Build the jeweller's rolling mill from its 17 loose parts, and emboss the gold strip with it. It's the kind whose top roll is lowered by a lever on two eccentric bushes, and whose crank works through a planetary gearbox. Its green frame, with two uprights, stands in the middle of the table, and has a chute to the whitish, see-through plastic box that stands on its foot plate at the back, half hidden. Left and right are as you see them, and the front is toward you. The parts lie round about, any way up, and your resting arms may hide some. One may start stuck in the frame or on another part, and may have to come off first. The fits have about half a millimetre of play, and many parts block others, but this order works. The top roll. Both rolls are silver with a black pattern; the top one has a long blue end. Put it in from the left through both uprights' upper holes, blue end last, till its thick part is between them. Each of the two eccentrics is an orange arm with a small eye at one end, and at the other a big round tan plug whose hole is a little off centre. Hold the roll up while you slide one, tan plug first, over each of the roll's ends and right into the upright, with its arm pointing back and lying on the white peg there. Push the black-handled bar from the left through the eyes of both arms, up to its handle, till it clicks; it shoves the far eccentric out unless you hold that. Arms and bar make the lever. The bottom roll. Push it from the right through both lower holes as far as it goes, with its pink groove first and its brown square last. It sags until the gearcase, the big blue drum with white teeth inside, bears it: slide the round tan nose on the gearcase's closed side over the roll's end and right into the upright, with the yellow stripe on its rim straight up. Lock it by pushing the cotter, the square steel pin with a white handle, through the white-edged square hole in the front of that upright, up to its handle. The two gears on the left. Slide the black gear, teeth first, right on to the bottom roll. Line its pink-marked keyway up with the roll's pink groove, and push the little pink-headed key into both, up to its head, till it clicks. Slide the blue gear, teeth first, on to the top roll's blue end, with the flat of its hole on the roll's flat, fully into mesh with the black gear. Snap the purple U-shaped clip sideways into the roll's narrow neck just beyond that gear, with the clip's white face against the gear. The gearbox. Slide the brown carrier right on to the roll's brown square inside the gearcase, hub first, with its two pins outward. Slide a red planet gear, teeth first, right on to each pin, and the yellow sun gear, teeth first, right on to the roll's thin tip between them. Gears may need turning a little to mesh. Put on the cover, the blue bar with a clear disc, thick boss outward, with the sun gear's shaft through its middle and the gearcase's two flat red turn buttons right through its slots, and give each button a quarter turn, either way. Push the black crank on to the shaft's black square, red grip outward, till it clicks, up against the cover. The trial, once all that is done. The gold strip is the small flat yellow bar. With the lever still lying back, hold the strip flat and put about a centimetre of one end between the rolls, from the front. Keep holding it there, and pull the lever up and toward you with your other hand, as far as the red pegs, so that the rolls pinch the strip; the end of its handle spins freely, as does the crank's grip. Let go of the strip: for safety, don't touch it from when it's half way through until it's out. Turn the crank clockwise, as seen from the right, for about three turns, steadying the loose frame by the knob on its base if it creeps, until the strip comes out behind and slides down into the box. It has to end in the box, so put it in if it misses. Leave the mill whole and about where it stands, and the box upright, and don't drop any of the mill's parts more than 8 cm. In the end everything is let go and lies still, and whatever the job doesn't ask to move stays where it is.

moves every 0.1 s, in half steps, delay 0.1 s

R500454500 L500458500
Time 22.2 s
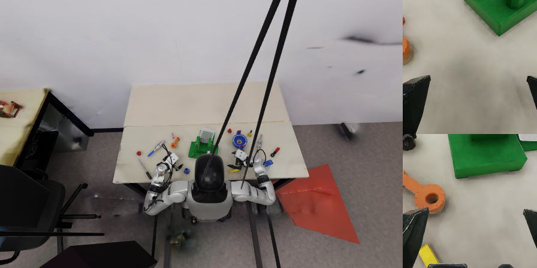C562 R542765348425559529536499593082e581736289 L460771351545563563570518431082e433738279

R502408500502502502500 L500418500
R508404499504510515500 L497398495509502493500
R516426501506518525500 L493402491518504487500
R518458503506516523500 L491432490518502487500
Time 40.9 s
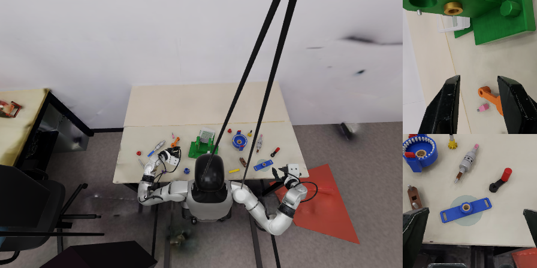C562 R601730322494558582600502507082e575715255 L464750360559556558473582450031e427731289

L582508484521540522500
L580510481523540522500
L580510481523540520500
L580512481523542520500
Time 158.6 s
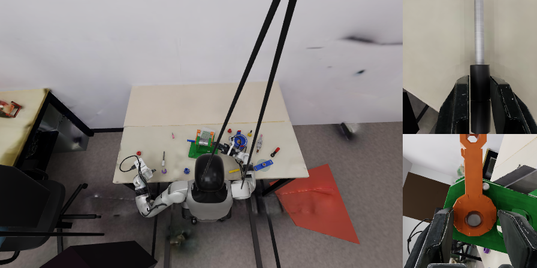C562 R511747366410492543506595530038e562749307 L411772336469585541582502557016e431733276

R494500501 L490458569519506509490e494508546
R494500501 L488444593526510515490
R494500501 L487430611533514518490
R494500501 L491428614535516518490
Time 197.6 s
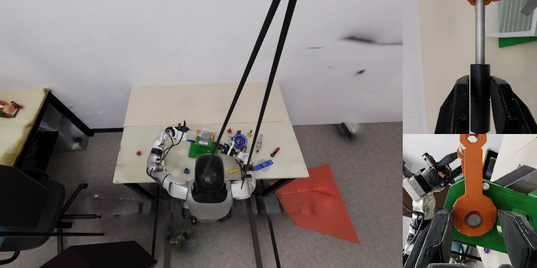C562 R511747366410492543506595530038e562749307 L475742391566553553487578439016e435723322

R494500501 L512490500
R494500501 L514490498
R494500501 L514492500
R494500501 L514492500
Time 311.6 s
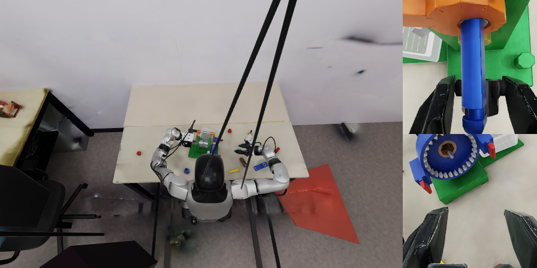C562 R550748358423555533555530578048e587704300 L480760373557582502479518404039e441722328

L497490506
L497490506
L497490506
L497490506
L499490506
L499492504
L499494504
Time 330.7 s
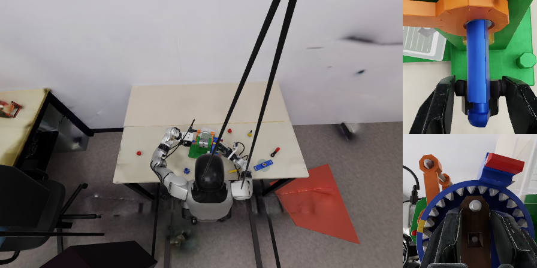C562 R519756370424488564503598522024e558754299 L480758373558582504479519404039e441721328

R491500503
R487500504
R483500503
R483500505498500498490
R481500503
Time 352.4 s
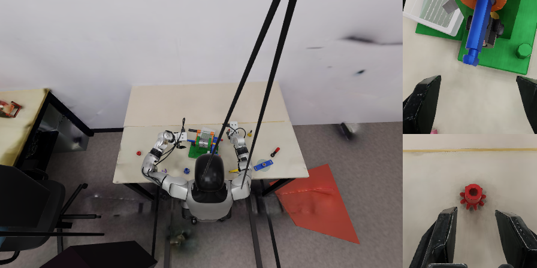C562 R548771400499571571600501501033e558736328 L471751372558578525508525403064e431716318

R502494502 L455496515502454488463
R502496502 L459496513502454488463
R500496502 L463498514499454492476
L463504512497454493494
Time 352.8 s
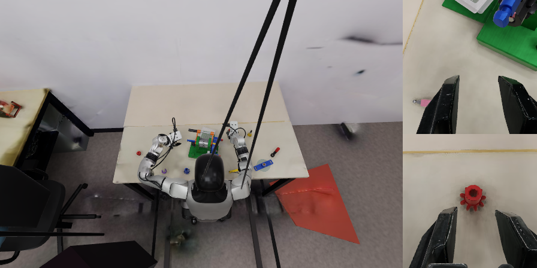C562 R548771400499571571600501501033e558736328 L462752375552574543539524411028e428715312

L467504515494454497500
L467508513492452499500
L470510511492452501500
L472512509492452499500
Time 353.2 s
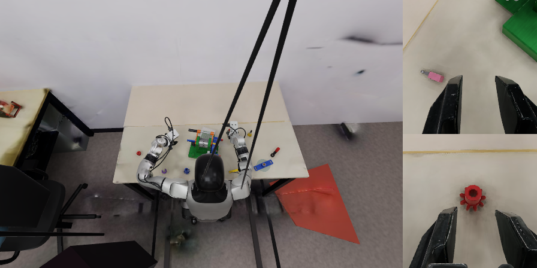C562 R548771400499571571600501501033e558736328 L456753378538575554563522426027e427715311

L474516510492454497500
L472516511493454495500
L469520513493452493500
L465526512495452493500
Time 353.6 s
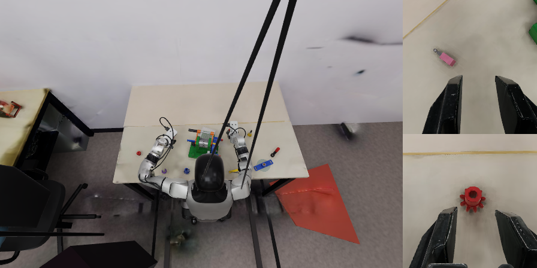C562 R548770400499570571600501501033e558736328 L452755380524576561582518446027e428719313

L465530514495452491500
L465530514498452489500
L475532518498452489500
L481534519498452489500
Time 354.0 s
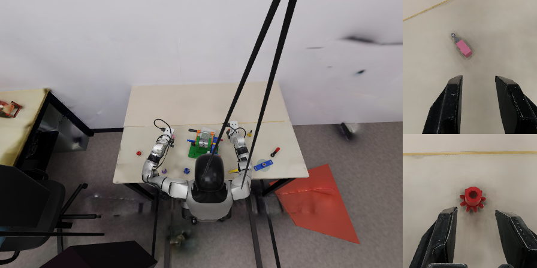C562 R548770400499570571600501501033e558736328 L448760383511575565594513468027e431725315

L492536521496454489500
L492530525495454491500
L498528526493456491500
L502526523493462493500
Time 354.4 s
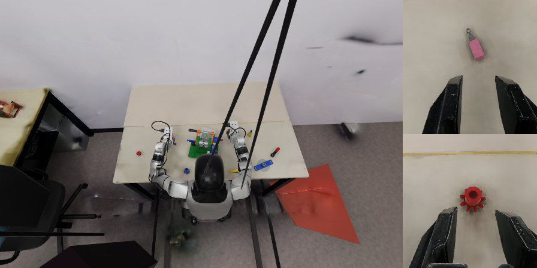C562 R548770400499570571600501501033e558736328 L447767388496577564600506499027e439733319

L503522517495470495500
L508518514496478497500
L508512514498482498500
L510510514498486498500
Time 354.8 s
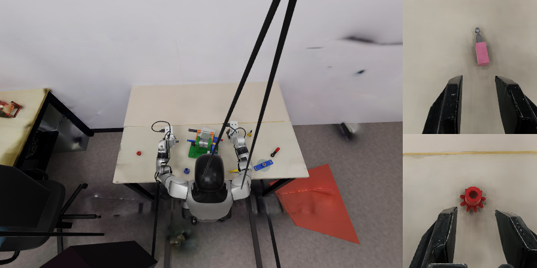C562 R548770400499570571600501501033e558736328 L448771391488579560599503516027e445736323

L508508514498486500500
L510508514498486500500
L512508514498488498500
L507504509500494500500e505494507
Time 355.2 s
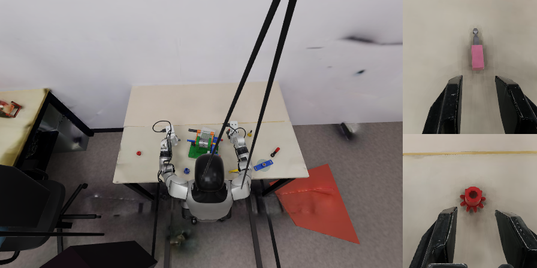C562 R548770400499570571600501501033e558736328 L449773392485580558597500525027e448737325

L505500507
L510498504
L512498502
L510494504
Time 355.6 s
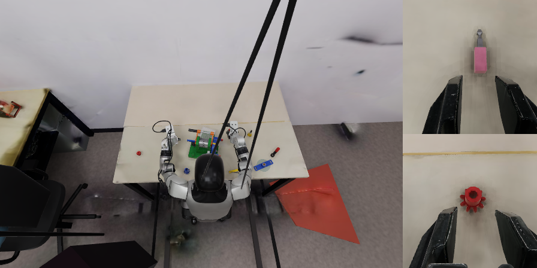C562 R548770400499570571600501501033e558736328 L448773393483580557596501527027e448737326

L508494503
L510496504
L510494504
L508494503
L510496504
L510494504
L508494503
L510494504
L510494504
L508494503
L510494504
L510494504
L508496503
L510496504
L510494504
L508494503
L508496503
L510494504
L508494503
L508496503
L508506514
L505516521501502504500
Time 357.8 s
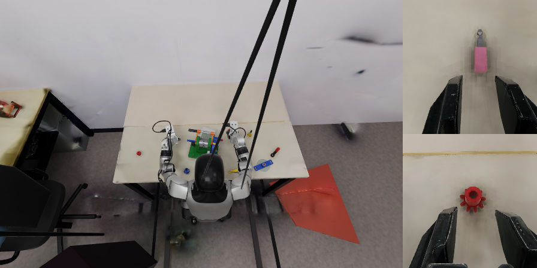C562 R548770400499570571600501501033e558736328 L449773393484581557596499527027e448736326

L500520524
L501514516
L506514513
L508510514
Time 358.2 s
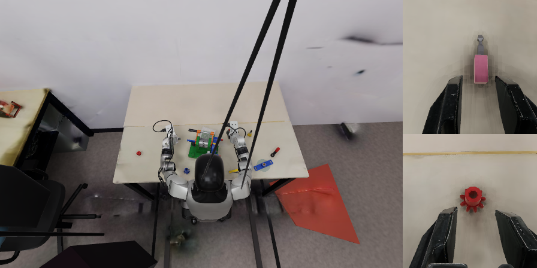C562 R548770400499570571600501501033e558736328 L448777396483581557596500528027e449735328

L508510515
L508510515
L508510515
L506510515503504505500
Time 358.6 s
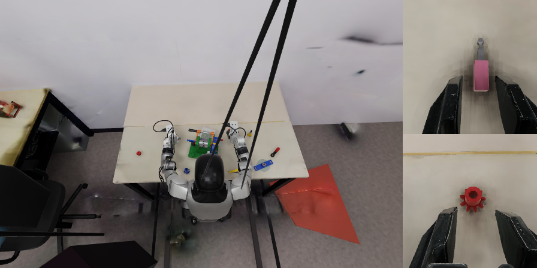C562 R548770400499570571600501501033e558736328 L447779398483581557596500529027e450734329

L506506511
L509500510501504504473
L511496508502504502473
L509496506502504502487
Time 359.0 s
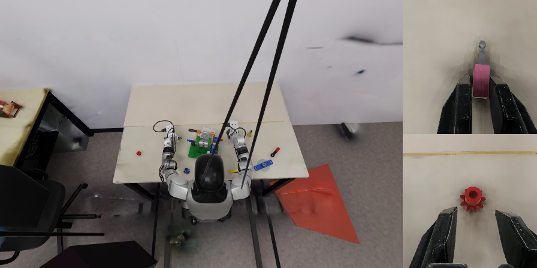C562 R548770400499570571600501501033e558736328 L447780398482580557596501529012e451734330

L509496506501504504490
L510496504501506504490
L510496504501506504490
L509494506502506502490
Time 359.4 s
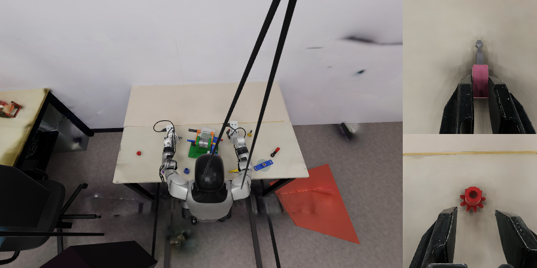C562 R548770400499570571600501501033e558736328 L447780399482580557596500529011e451733330

L508496503
L508496503
L506496503
L506496503
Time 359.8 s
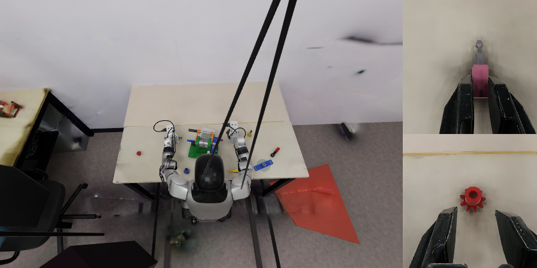C562 R548770400499570571600501501033e558736328 L448780399483580557596500529011e451733330

L506496503
L506496503
L506496503501504504490
L506496503
L504496503
L504498503
hold
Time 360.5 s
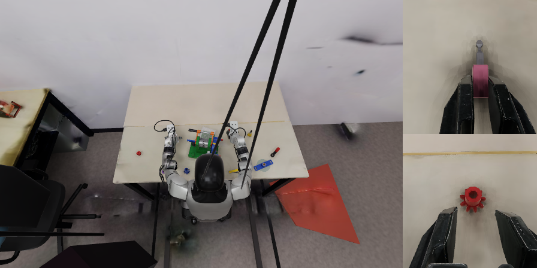C562 R548770400499570571600501501033e558736328 L448780399483580558596501527011e451733330

hold
hold
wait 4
L504472501
L506448501
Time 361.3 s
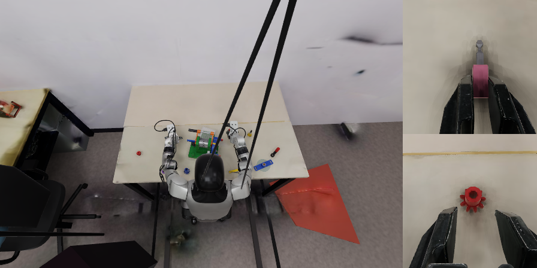C562 R548770400499570571600501501033e558736328 L448779399481579558596503527011e451734330

L503450494509512506490
L496464489518522513490
L494474485525530519490
L502476486527534519490
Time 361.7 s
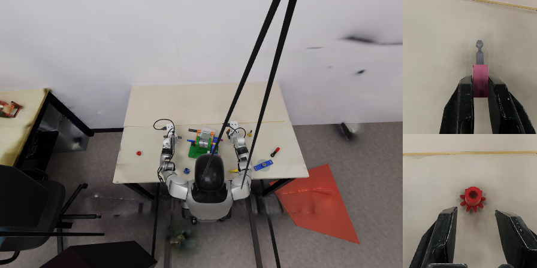C562 R548770400499570571600501501033e558736328 L447773397482574565598508518011e447735325

L504474489529534519490
L500474488529532521490
L500476486529532521490
L500476486529532521490
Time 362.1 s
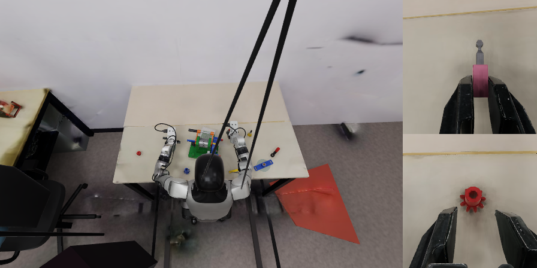C562 R548770400499570571600501501033e558736328 L447770394489561579598518500011e440737316

L502474486529532523490
L502474486529532523490
L504476487529530523490
L507476485528530525490
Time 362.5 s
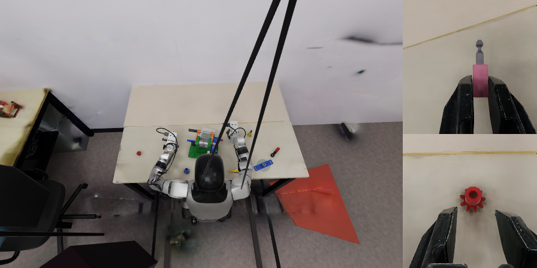C562 R548770400499570571600501501033e558736328 L448768392498548587594530486011e435737309

L511476486528530527490
L515476484528530529490
L517480483526528529490
L519482483526528529490
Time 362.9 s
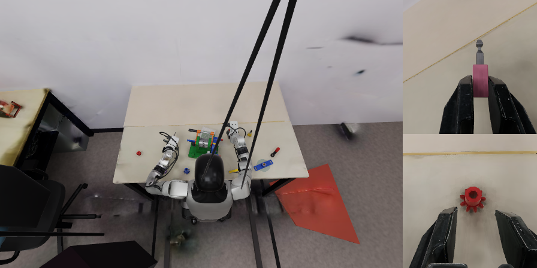C562 R548770400499570571600501501033e558736328 L451764389510533594583549474011e432736304

L517482483526528529490
L515484482526528529490
L509488481524528528490
L509488481524528526490
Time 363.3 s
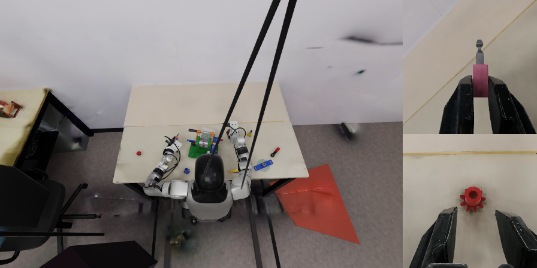C562 R548770400499570571600501501033e558736328 L455761387522521595571563470011e431735302

L505490481524528526490
L506492479524528526490
L505494481522528528490
L505494481522528526490
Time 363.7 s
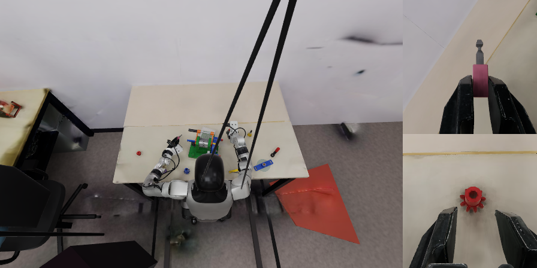C562 R548770400499570571600501501033e558736328 L459758384539510591552579469011e430734301

L507494483524528526490
L509492483524528526490
L513496484524528526490
L515498484522528524490
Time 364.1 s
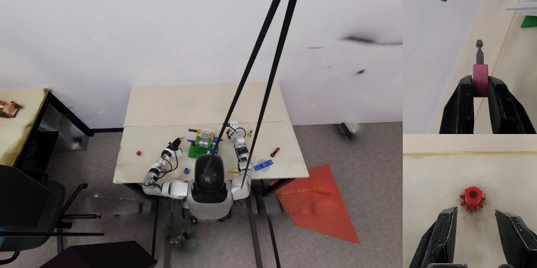C562 R548770400499570571600501501033e558736328 L464756382556504583533591473011e431733304

L515500484522528524490
L517502485522528524490
L517504485520526524490
L512504488517520519490
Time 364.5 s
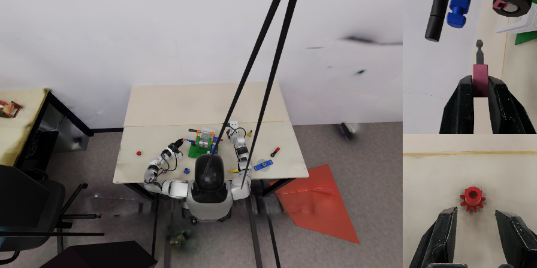C562 R548770400499570571600501501033e558736328 L468755380569502572517597482011e431733307

L508504491514516515490
L501504496507508509490
L499504496507506509490
L501500496509506508490
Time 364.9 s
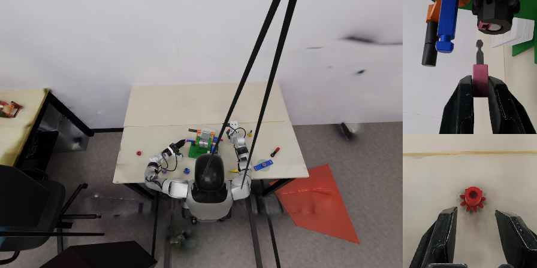C562 R548770400499570571600501501033e558736328 L471755378577503564506599488012e432732311

L504498499510510510490
L504500499510510510490
L500502498507506507490
L494502499
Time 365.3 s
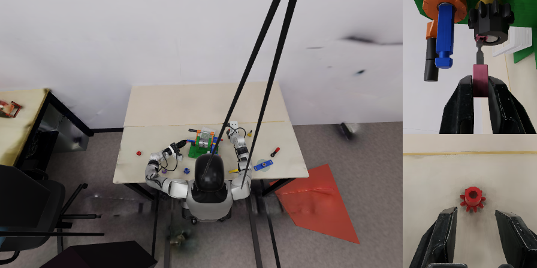C562 R548770400499570571600501501033e558736328 L474755378582504558499600495012e433731313

L492502501
L489498504
L489498504
L489498504500494498490
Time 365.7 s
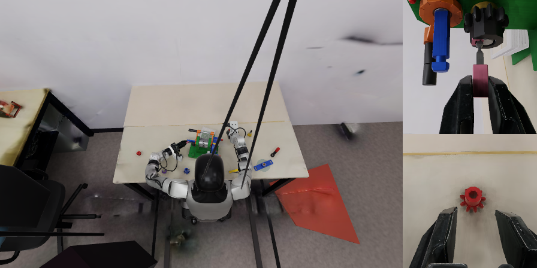C562 R548770400499570571600501501033e558736328 L474755377583505556498600495012e433731313

L491498505501494496490
L491498505501494496490
L489498504498494498490
L487498504
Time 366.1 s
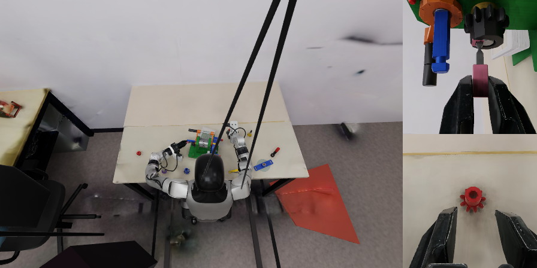C562 R548770400499570571600501501033e558736328 L474755377583504556498600496012e433731313

L489498504498494498490
L487498504500494498490
L487498504500494498490
L487498504500494498490
L487498504
L487498504
L487498502
L487498502
L487498504
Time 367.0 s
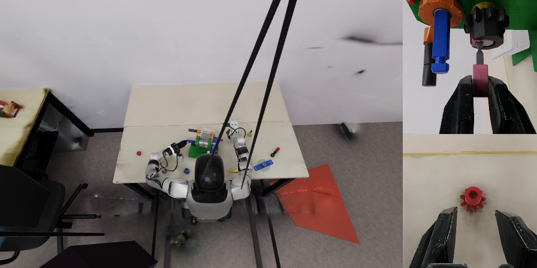C562 R548770400499570571600501501033e558736328 L475755377583504556498600496012e433731313

L487498504
L487498504
L487498504
L487498504
L485498504
L487498504
L491498503
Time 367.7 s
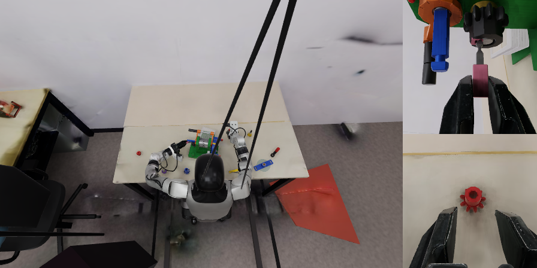C562 R548770400499570571600501501033e558736328 L474755377582504557498600495012e433731313

L491498503
L493496503507496495490
L493496503515496494490
L494500501513496498490
L494504501506498499490
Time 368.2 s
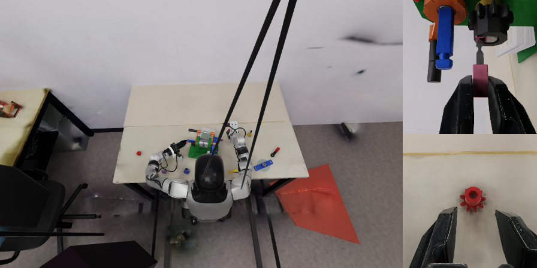C562 R548770400499570571600501501033e558736328 L474755378582499558500600501012e433732313

L496502501
L496500501
hold
hold
